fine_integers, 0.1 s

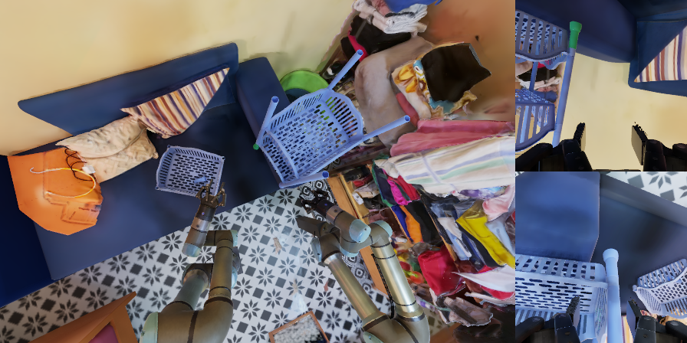R 314 -133 446, 56 26 -79, -43 90 -1, 53. L 466 279 482, 85 -53 -8, 51 84 -16, 52. Camera 381 210 1334, 11 -15 -98, -24 -96 12
31352,-13299,44570,-5559,24231,1834,5270,46631,27862,48162,3291,16522,-5454,5172

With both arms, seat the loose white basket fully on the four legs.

29667,-7798,40058,-4174,24250,1356,5221,49473,33958,44960,3124,17045,-5605,5168
